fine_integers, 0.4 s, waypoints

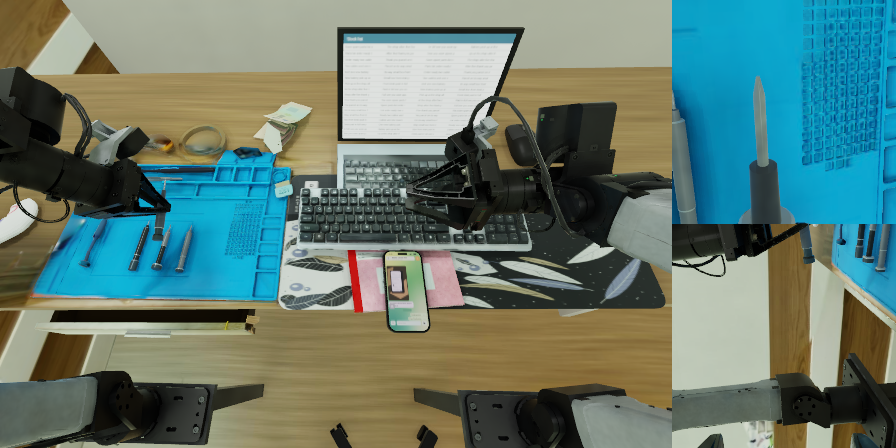R 273 -104 208, 3 99 -15, 1 -15 -99, 37. L 296 293 130, 18 -38 -91, -1 -92 38, 13. Camera 56 -5 551, 45 2 -89, 2 -100 -1
27273,-10434,20821,-17190,116,-364,3737,29620,29256,13002,27355,297,2548,1328

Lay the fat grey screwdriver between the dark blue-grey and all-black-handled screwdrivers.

26779,-10777,21431,-16970,129,-86,3782,28501,35235,10002,29237,200,1539,0
